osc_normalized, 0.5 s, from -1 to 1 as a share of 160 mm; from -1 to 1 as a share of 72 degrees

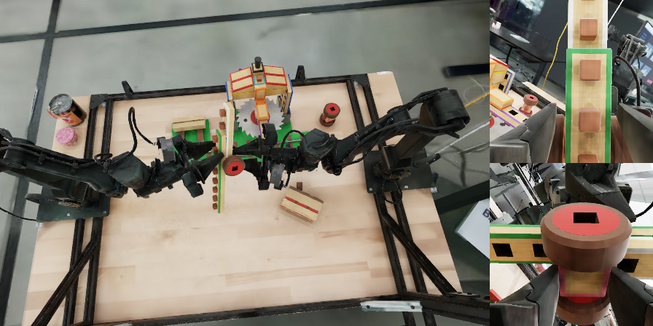R 3 -5 244, 7 99 10, 47 -12 87, 31. L 9 39 282, 34 -94 8, -86 -27 43, 44. Camera -261 -15 890, 36 -2 -93, -9 -100 -2

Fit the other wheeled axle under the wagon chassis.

[-0.007, 0.003, -0.005, -0.002, 0.000, -0.003, 1.00, -0.116, 0.214, -0.092, 0.031, 0.012, -0.015, -0.15]
